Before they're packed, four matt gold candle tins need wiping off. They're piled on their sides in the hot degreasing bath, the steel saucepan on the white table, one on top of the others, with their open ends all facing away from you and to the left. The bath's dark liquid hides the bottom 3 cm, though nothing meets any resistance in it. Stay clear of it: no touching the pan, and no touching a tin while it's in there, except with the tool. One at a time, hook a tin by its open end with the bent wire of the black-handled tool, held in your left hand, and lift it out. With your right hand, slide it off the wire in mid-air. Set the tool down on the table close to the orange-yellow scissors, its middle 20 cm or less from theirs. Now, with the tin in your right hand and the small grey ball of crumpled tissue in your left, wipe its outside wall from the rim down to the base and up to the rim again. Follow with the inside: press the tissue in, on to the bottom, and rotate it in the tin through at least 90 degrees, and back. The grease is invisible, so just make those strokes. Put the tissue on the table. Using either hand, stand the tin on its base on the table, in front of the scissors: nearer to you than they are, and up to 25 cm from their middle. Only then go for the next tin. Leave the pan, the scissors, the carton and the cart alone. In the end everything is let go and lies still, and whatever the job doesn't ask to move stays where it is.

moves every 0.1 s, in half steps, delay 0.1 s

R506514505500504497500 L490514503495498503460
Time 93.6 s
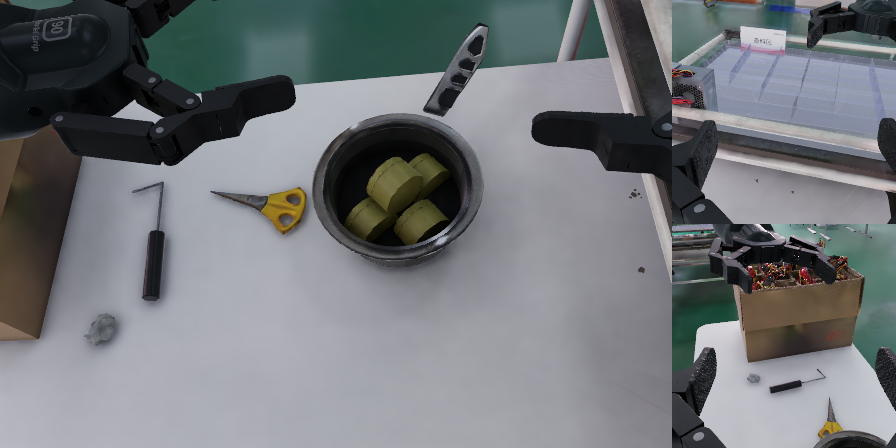C562 R515554304404512524524499597099e614552228 L488557313598511519519493402098e381544242

R513528510498508496500 L481526508491494508460
R532564517495516491500 L456560517480488520462
R548592523494522488500 L440586522469482527482
R564614522491522485500 L423602526467478533493
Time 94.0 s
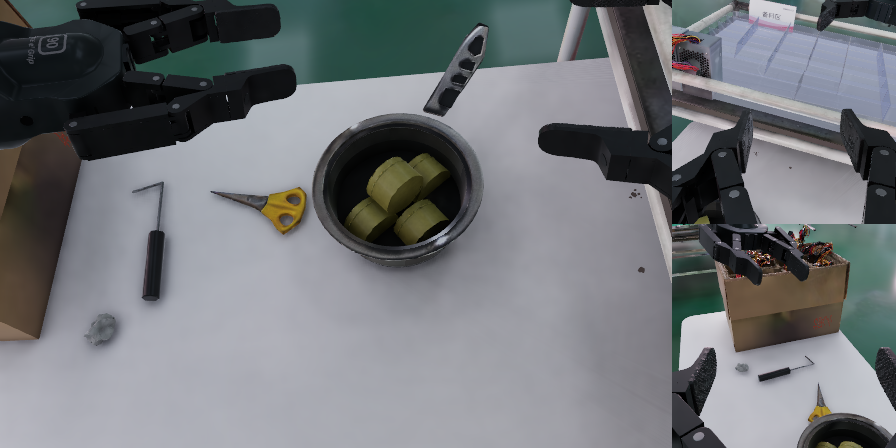C562 R519562307406516532532499595099e615552223 L482565315595522522526484405055e378540241

R570620521491522485500e508496458 L419608525466476534500
R576620524491522485500 L416612526466472534500
R574620520490520487500 L416610523467472533500
R569612519493518487500 L414610522468472531500
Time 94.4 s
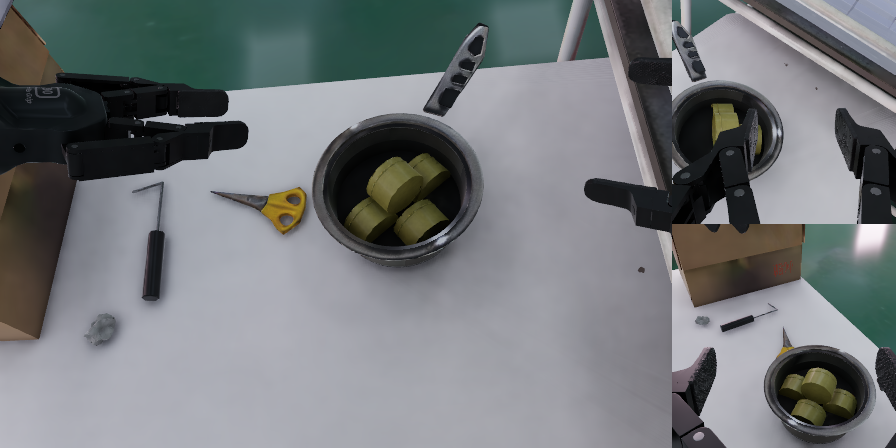C562 R533585312414527544546500589099e616552214 L466588320582550529548468419051e375532238

R562602515496518489500 L414610522471470531500
R543572511497514495500 L415610517472470529500
R526548505495510496500 L415610517473470527500
R510518503 L419610515475468529500
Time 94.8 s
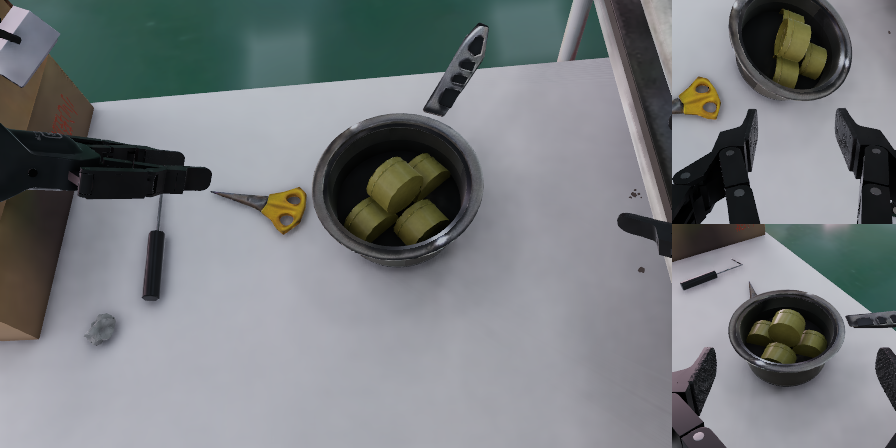C562 R544603314422534552555499583099e615555211 L449611324562572532572464441051e375529240

R503508500 L420610514477468530500
L420608511479468530500
L421610510481466528500
L422610505484466530500
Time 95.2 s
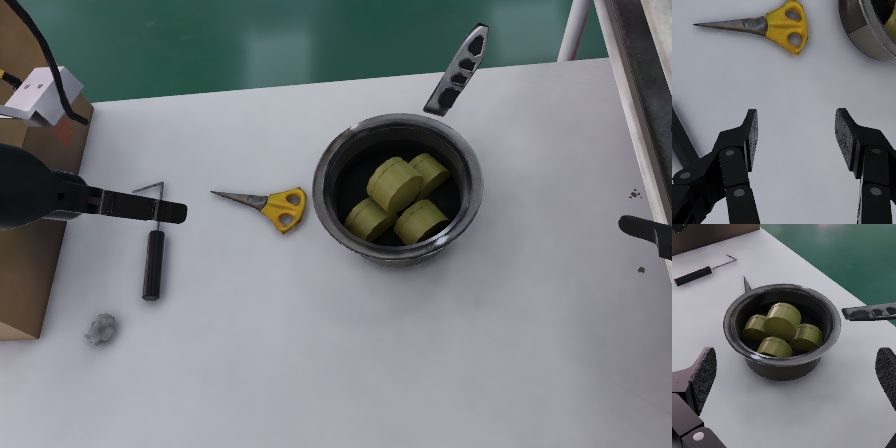C562 R545604314422534553556499583099e614555210 L434631326541586530589470465051e377531245

L422610505485466532500
L432604503489470530500
L439598500492470529500
L458572495496480522500
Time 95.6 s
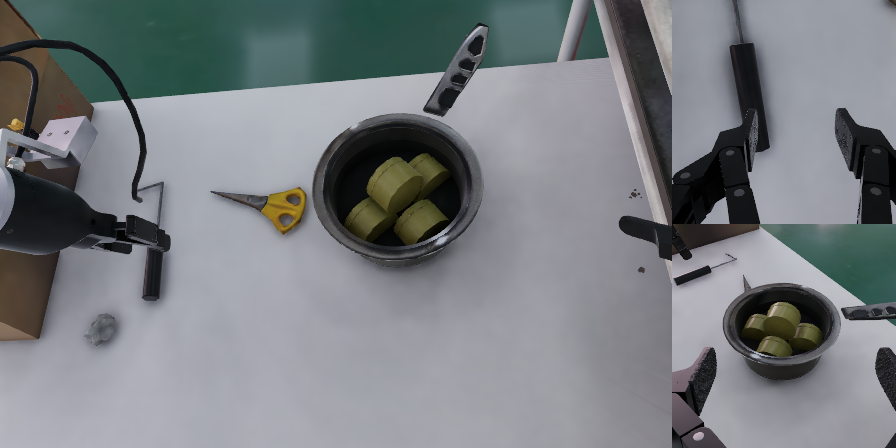C562 R545605314422535553556499583099e614555210 L416656327511596527599490496051e384539253

L475546496497490513500
L486522499499494507500
L495510496
hold
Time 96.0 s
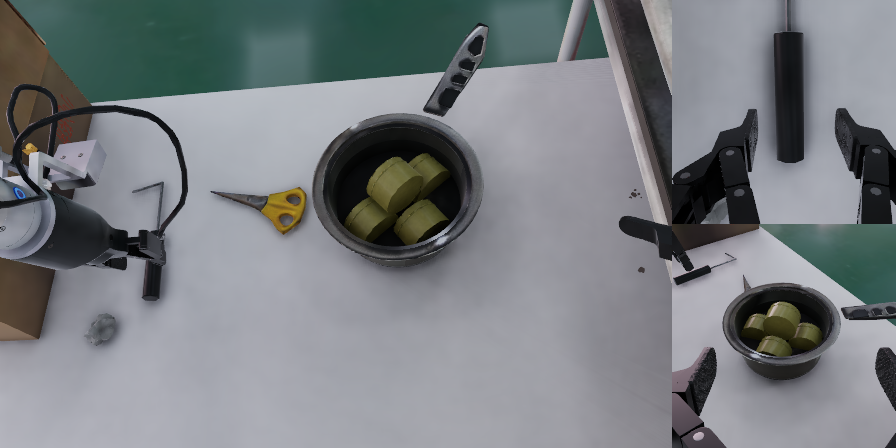C562 R545605314423535553556499583099e614555210 L411664327500596526600499505051e388544256

hold
hold
L500514497498500499494
L497528498498498499494
L495538496500496500489
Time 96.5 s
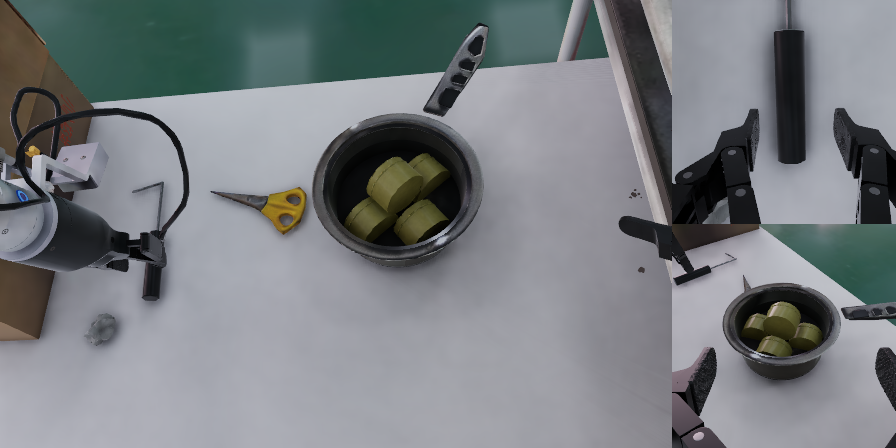C562 R545605314422535553556499583099e614555210 L411666326500597526600499505048e389545256

L498540499501498498489
L498534499500500500489
L500524500500498500489
L503512502501500498489
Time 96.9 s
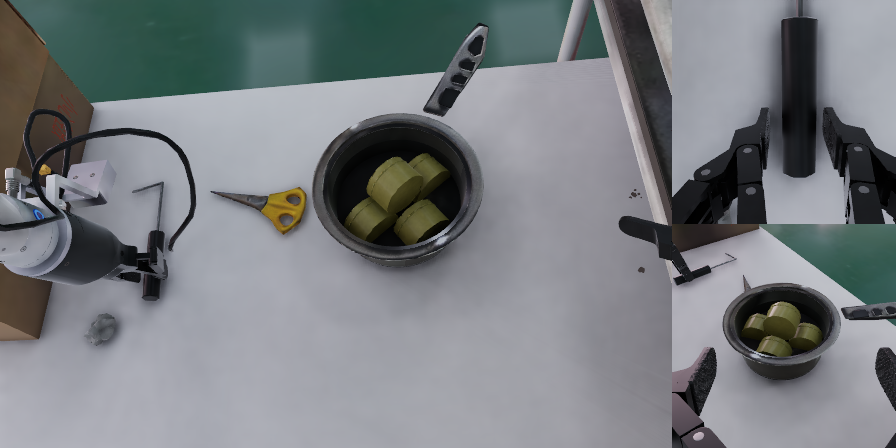C562 R545605314422535553556499583099e614555210 L410673326500597526600499506033e390549256

L500504500500500500489
L499500502500498500489
L499498502500500500489
L500484503500500500489
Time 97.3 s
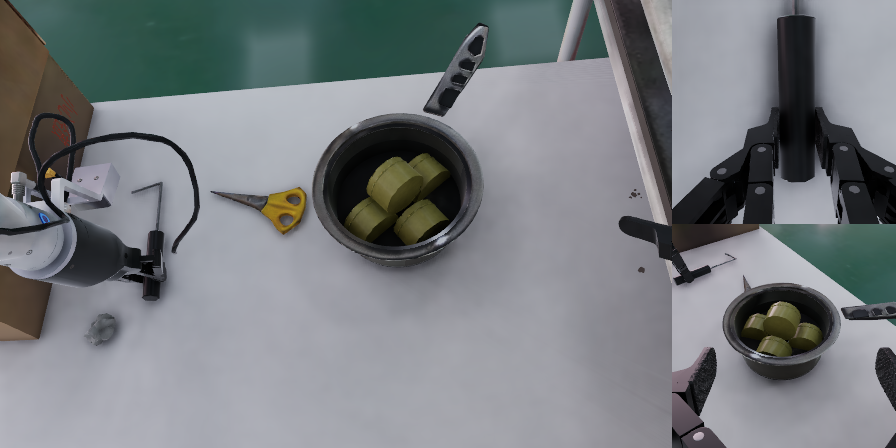C562 R545605314422535553556499583099e614555210 L410674326500597526600499506022e391549256

L500470503500500500494
L503458515504510501494
L506458522506518502494
L516460538513538505504
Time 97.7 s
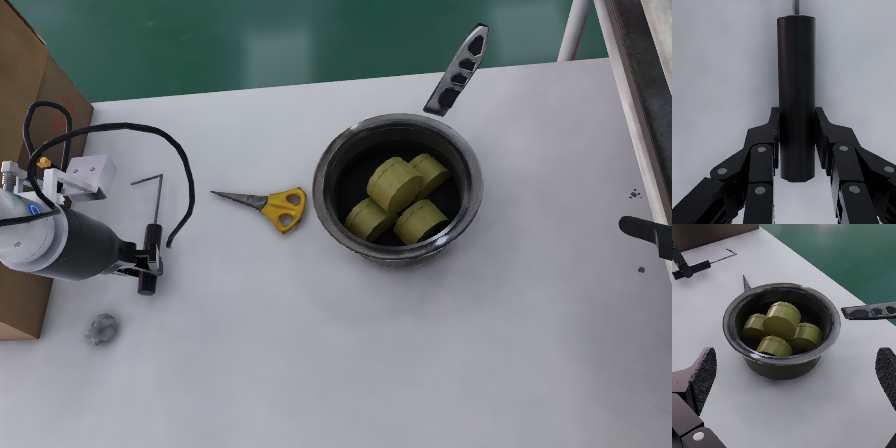C562 R545605314422535553556499583099e614555210 L411669327501596527600499500022e389547255

L523464551518556509500
L527466557521564512500
L531464557522566514500
L536460561523566516500
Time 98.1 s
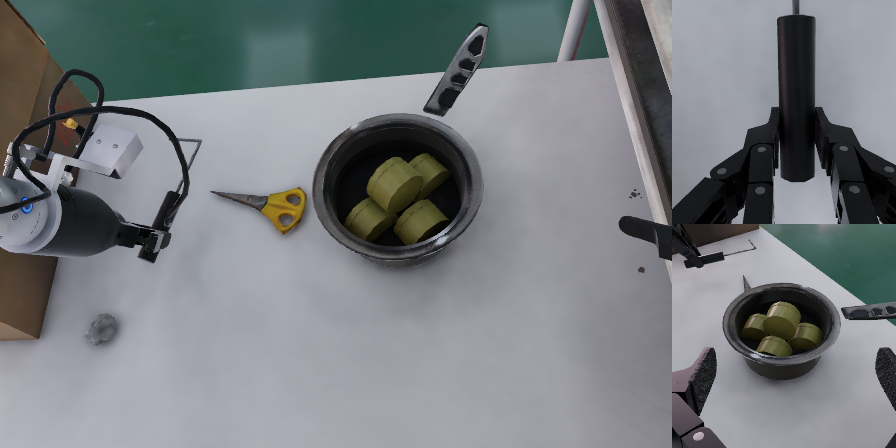C562 R545605314423535553556499583099e614555210 L416662336507593537591509460022e387544254

L539460561526566515500
L540460556529566518500
L538460552530564521500
L543462546530562523500
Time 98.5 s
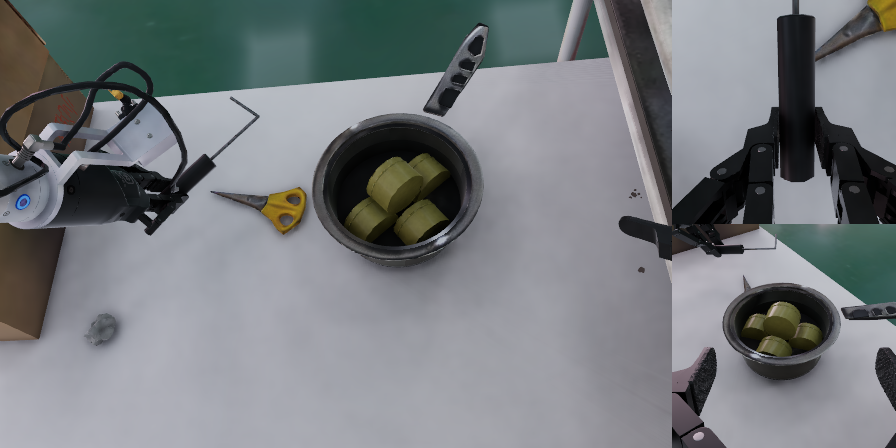C562 R545605314423535553556499583099e614555210 L423655347515587547563528428022e385542253

L544458547531560522500
L547454547534562524500
L544452545536558526500
L548448540536556528500
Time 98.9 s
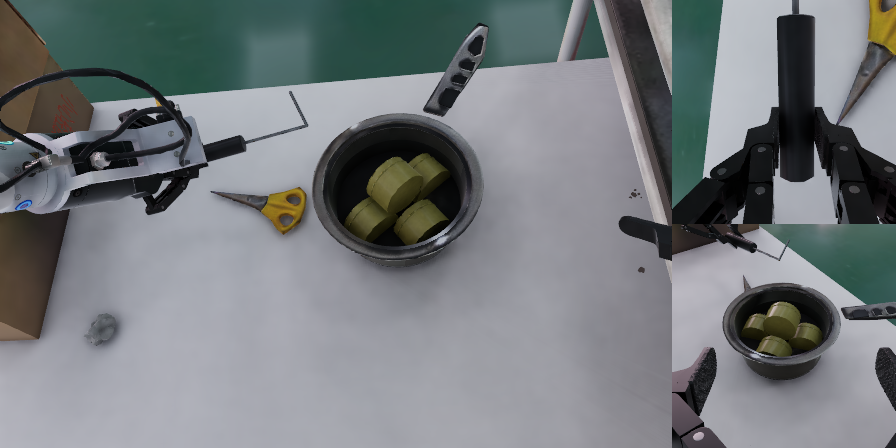C562 R545605314423535553556499583099e614555210 L434646357526577558511557419022e384540252

L549446538539554528500
L554444532541554529500
L550444527541552529500
L555436520545552530500
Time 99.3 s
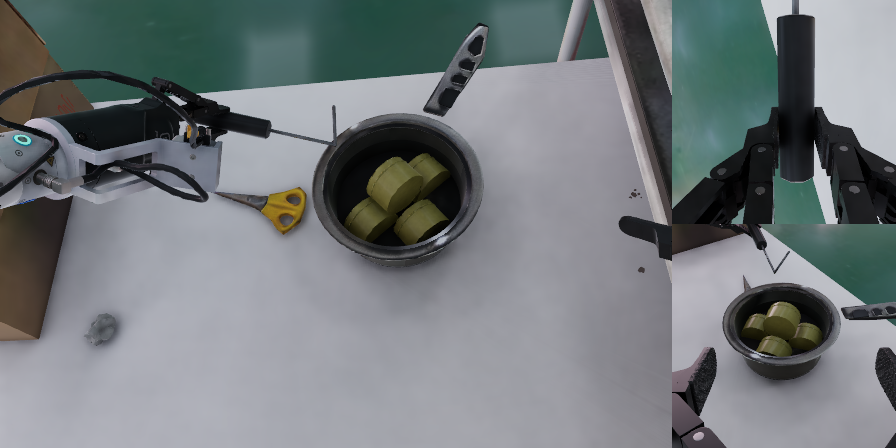C562 R545605314423535553556499583099e614555210 L444636363536567565466574442022e383538253

L553432516547550527500
L556436506549550528500
L556436503551548529500
L557436499552546528500
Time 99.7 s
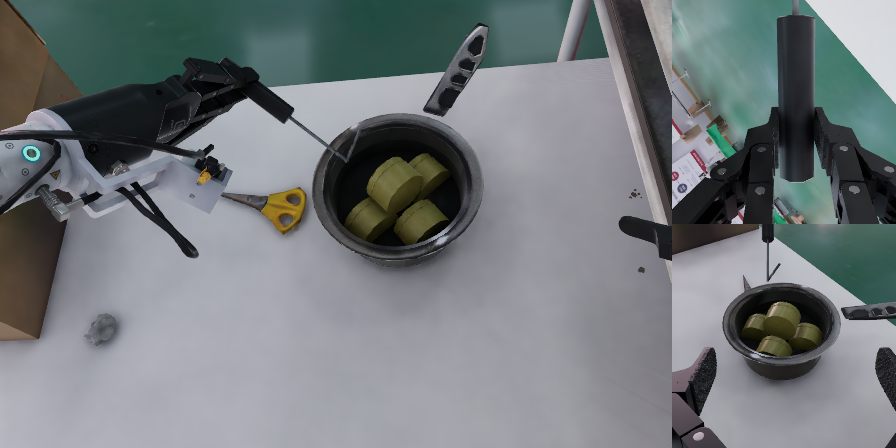C562 R545605314423535553556499583099e614555210 L456623366548552570436576488022e383535254

L557444492553546529500
L562450485555544530500
L565454482555540530500
L564462484555538530500
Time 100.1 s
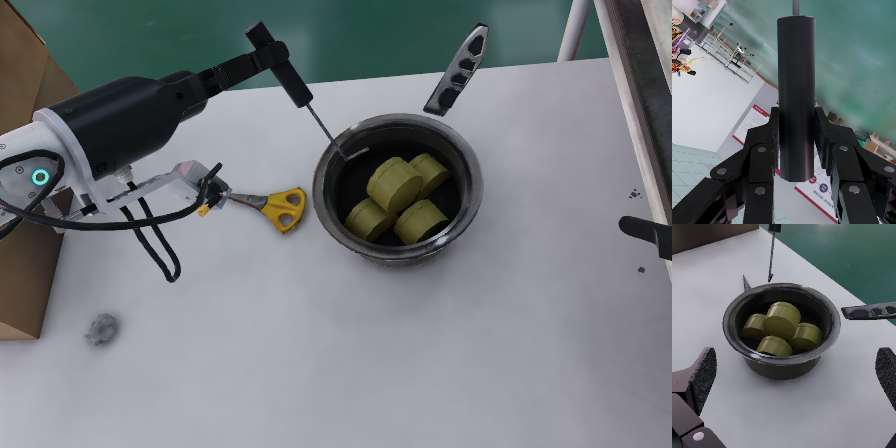C562 R545605314423535553556499583099e614555210 L466613365560539570425558532022e383538253

L562470483557536532500
L558484482552532531500
L552492482546528529500
L536496490532518520500
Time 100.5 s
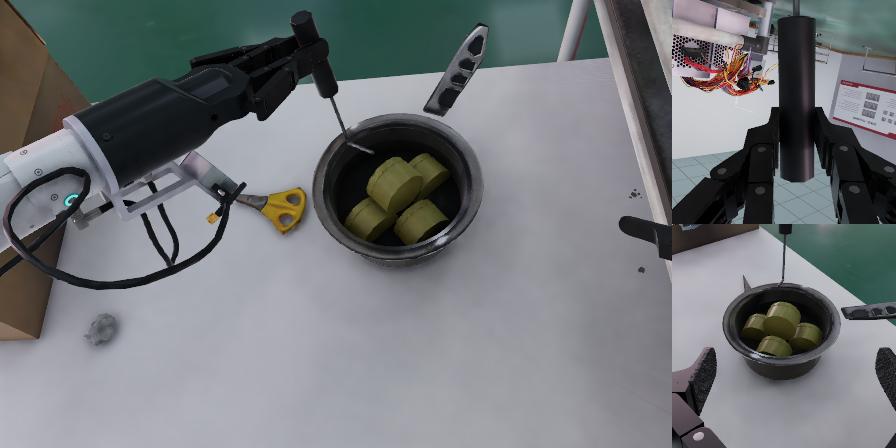C562 R545605314423535553556499583099e614555210 L480607361571526566430514570022e387545254

L523496493520510510500
L512498497509504505500
L506498499
L502496501
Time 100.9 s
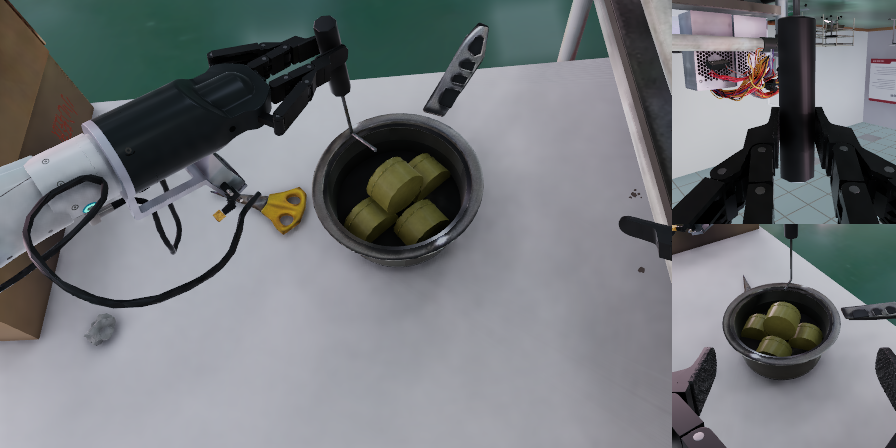C562 R545605314423535553556499583099e614555210 L484607360573524564434500575022e390548255

L502496501
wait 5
L503514500500504500490
L507528501499508502490
L510550497500506503490
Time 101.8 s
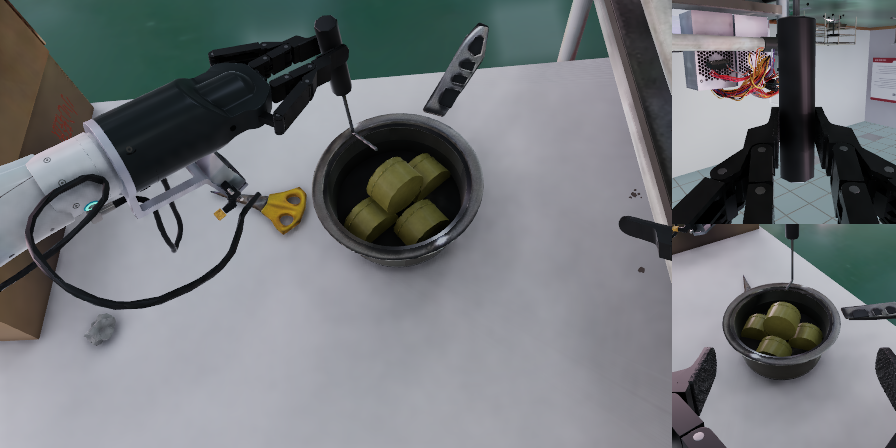C562 R545605314423535553556499583099e614555210 L484609360574524563435500576022e391549256

L511560496
L517548478
L525518469500502497490
L525498469
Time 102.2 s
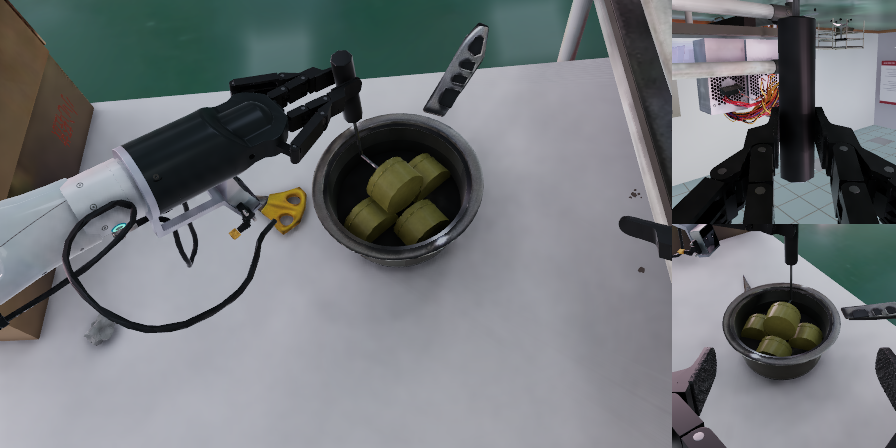C562 R545605314423535553556499583099e614555210 L487618357575524561437498578022e396555257

L520498468
L514484475
L505472487
L498458496501500498490
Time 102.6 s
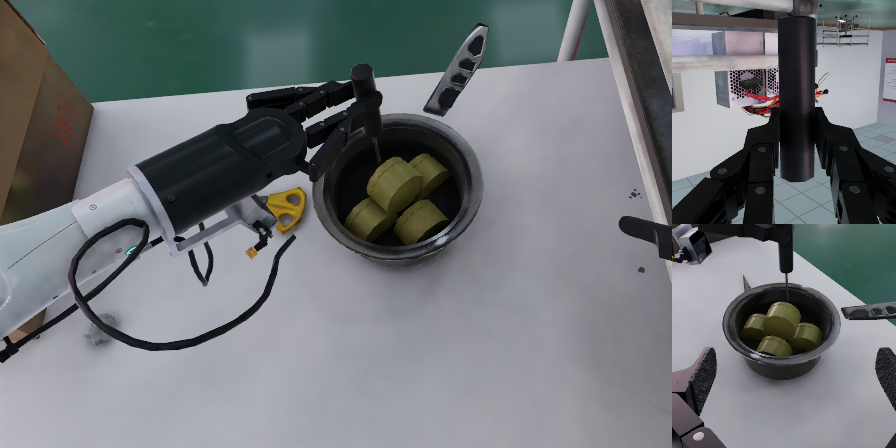C562 R545605314423535553556499583099e614555210 L492616351576523561438499578022e393554254

L496452499
L493436499506500499490
L494424495507500501490
L483432509503498500490
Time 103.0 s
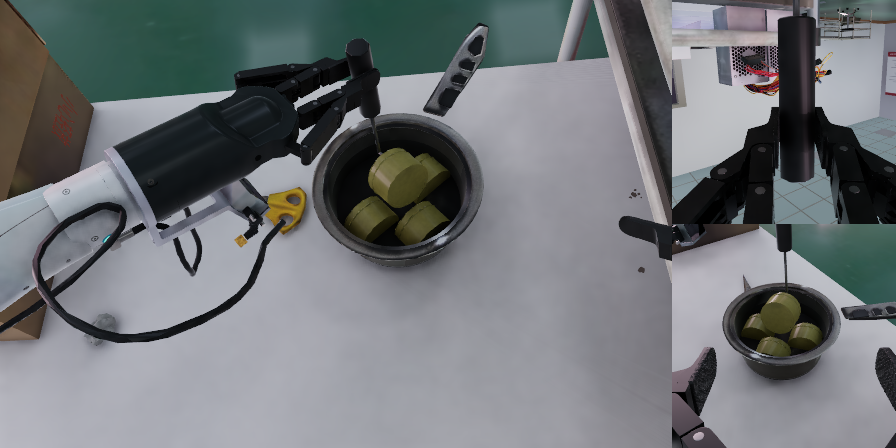C562 R545605314423535553556499583099e614555210 L492605350577521560439498579022e388549252

L469446524500494500490
L442478551493484505490
L426500572488476506490
L411516588485470509490
